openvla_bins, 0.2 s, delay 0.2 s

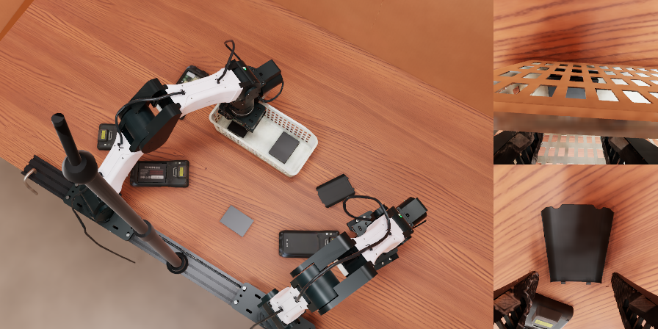R 301 198 1368, -1 28 96, 48 84 -24, 78. L -12 -117 1455, 0 29 96, 85 51 -15, 59. Camera 1394, 0 -28 -96

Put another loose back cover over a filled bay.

128 129 131 128 128 128 208 128 128 128 128 128 128 154
